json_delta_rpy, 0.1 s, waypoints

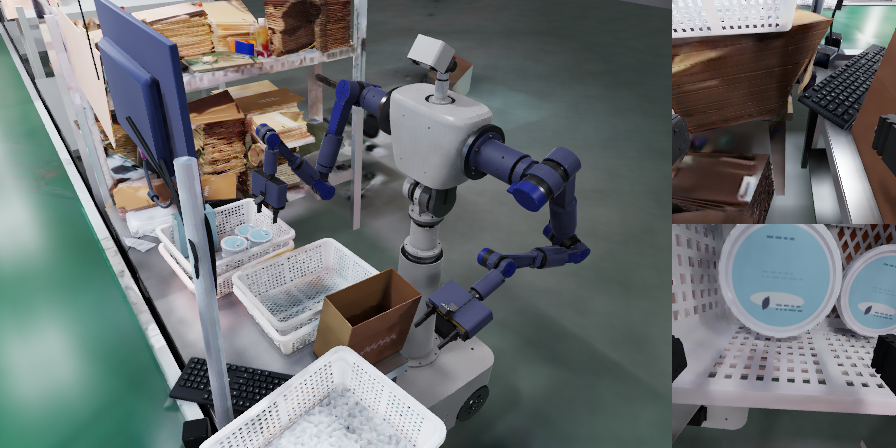R 451 -341 208, 16 1 -99, 17 -99 2, 82. L 374 421 227, 94 -2 -35, -2 -100 0, 82. Camera 1080 1033 1188, -46 -68 -56, -83 56 0

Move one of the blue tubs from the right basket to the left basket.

{"right": {"position": {"x": -13.2, "y": -5.7, "z": -11.7}, "rotation": {"roll": -0.5, "pitch": 0.5, "yaw": 5.0}}, "left": {"position": {"x": -0.1, "y": -1.9, "z": 1.6}, "rotation": {"roll": -0.1, "pitch": -0.1, "yaw": 0.0}}}
